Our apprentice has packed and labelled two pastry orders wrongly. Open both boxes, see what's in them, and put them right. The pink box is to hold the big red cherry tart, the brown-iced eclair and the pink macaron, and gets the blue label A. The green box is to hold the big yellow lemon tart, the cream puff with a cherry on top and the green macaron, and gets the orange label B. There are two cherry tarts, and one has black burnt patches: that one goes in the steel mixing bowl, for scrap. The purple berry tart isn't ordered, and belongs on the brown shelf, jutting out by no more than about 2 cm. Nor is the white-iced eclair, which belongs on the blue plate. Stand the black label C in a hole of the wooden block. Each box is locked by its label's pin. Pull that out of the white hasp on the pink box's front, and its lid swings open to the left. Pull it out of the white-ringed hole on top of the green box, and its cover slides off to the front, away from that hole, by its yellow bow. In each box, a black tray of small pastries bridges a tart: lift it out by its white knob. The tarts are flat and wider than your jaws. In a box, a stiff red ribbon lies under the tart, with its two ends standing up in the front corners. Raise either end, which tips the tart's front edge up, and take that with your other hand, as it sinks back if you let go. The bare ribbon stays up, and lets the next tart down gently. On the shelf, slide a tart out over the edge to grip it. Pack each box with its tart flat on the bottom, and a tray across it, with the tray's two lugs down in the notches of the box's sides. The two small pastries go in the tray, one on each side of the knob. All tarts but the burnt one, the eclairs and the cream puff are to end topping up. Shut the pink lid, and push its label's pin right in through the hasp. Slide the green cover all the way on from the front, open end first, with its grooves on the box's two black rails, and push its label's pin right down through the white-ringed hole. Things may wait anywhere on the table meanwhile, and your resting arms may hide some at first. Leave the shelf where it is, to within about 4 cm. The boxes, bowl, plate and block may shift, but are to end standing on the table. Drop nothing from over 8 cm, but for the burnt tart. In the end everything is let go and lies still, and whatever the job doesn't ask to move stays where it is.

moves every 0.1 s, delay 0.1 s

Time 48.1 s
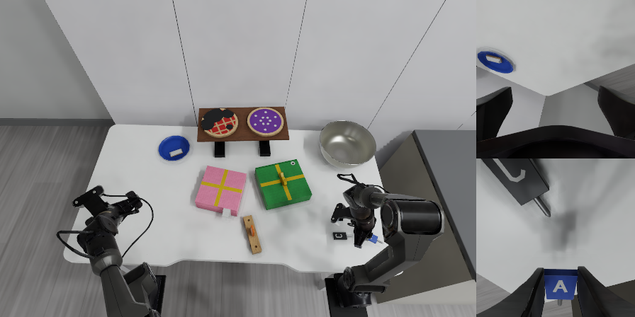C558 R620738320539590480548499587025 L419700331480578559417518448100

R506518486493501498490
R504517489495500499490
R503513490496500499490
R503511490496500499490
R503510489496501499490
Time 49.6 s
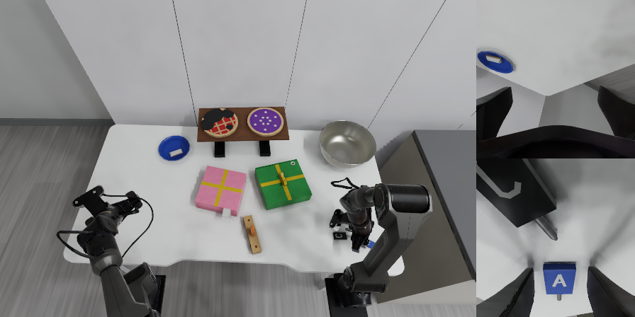C558 R621745320539589479549499587042 L419700331480578559417518448100

R500502496
R500502496
R500502496
R500501496
R500501496
R500501496
R500501496
R501501496
R501501496
R500501496
R500501496
R500501497
R500501496
R500501496
R499485496498501500500
R498468496
R488465504502507500500
R478470512507512501500
R479481511507512501500
R476485514508513502500
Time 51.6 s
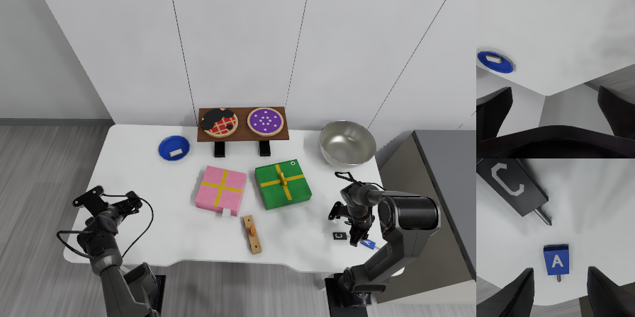C558 R615735324535592482558493581042 L419700331480578559417518448100

R472485517508513503500
R472485518509513503500
R470485518509513505496
R469485519509513505500
R469486519508513506500
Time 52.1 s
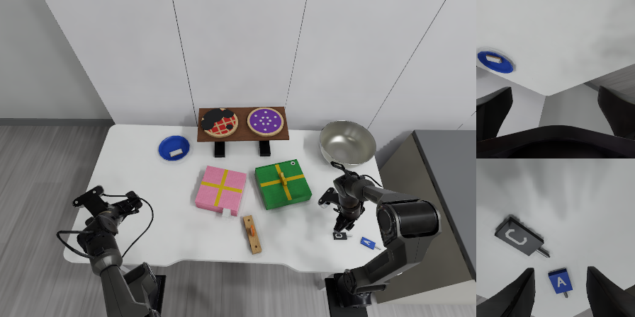C558 R603731333527596491571486569039 L419700331480578559417518448100

R467487520507513506500
R466488521507513507500
R466490520506513507500
R466491520506512507500
R466491521506511508500
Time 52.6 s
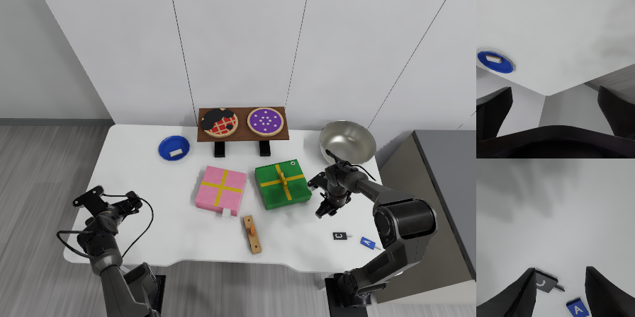C558 R589727343517599500583486554038 L419700331480578559417518448100

R465491523506511508500
R474493517504508506500
R473493518504508506494
R470493520505509507494
R465492524506510508500
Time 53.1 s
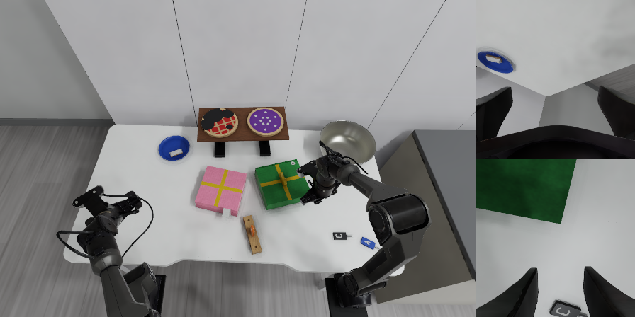C558 R579724351510599505589489544033 L419700331480578559417518448100

R471493519504508507500
R470494520504508507500
R468495523505508508500
R464495526506508508500
R472495520504506506500
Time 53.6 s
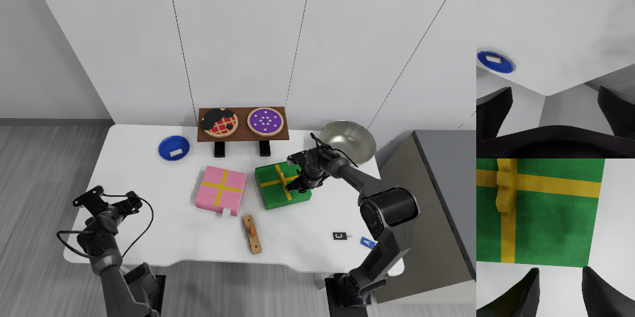C558 R566723360501599512594495533033 L419700331480578559417518448100

R475498518504505505500
R478500517503504504500
R478501517503503504500
R480500515503503503500
R484500512502502503500
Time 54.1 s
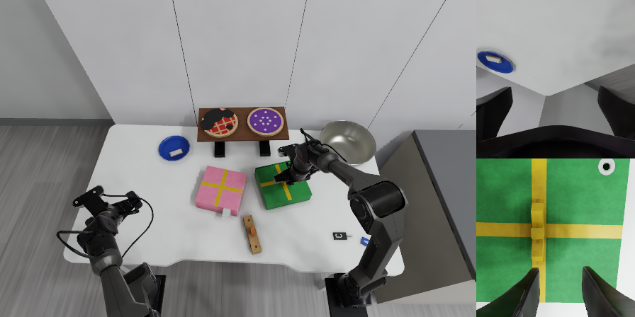C558 R557724366497599516596498527033 L419700331480578559417518448100

R487499510502502502500
R489499508
R489499508502501502500
R491499507
R494495505
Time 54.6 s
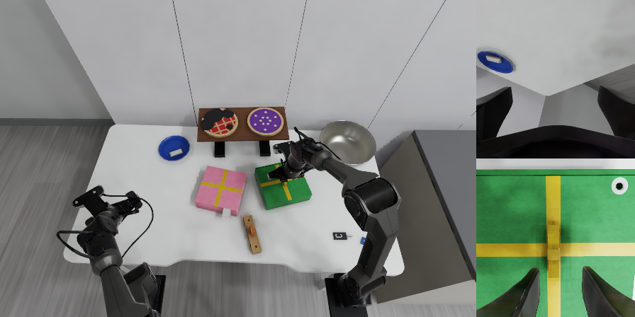C558 R554724369496598518597499525033 L419700331480578559417518448100

R496492504502500502500
R496492503
R497494502
R497494502
R498494502
R498494501
R498494501
R498494502
R498494502
R497494502
R498494502
R498494501
R497494502
R498494502
R497504502
R497512502
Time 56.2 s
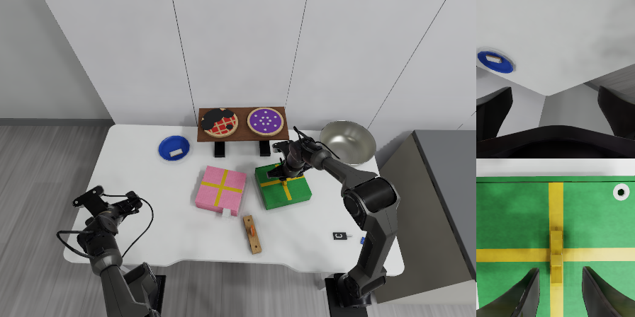C558 R553724370495598519597500525033 L419700331480578559417518448100

R498514501
R501515501499500499500
R503514503
R504510503
R502508503
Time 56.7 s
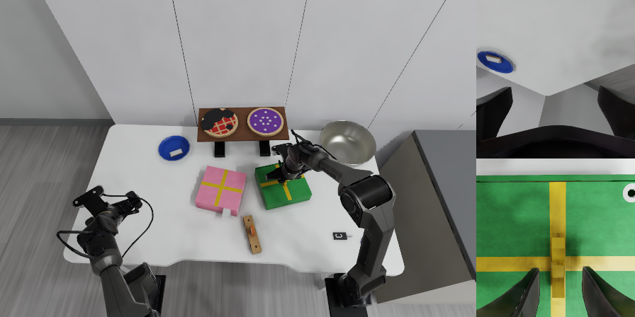C558 R552729371495598519597500525033 L419700331480578559417518448100

R502508503
R502509503
R500505502
R498501502501500501500
R496498502
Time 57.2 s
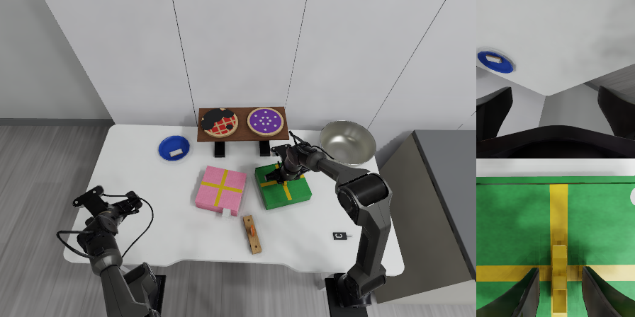C558 R552732372495598519597500525033 L419700331480578559417518448100

R496498502501500501467
R498498501500500501467
R499498501500500501483
R499498501501500500491
R498499501500500500491
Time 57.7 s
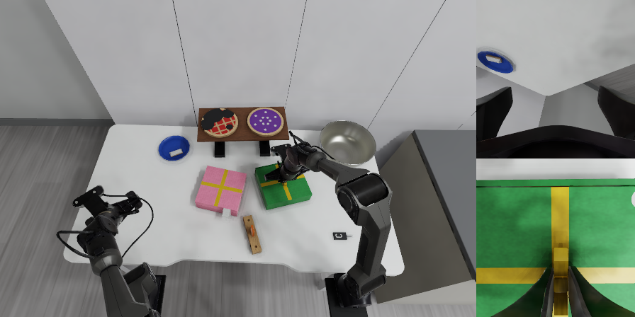C558 R552732372494598520597501525011 L419700331480578559417518448100

R499499501500500500491
R499498501
R499498501
R499498501
R499498501
R499498501
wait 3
R502498492
R504497484
R509498472
R512499464501499499491
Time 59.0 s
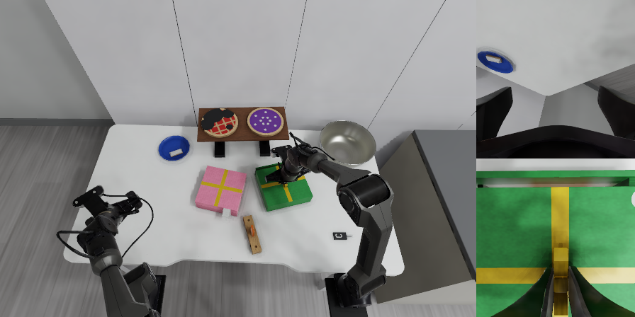C558 R553731368494598519597501525011 L419700331480578559417518448100

R513499459
R512500458
R510499470
R510499470
R511500466
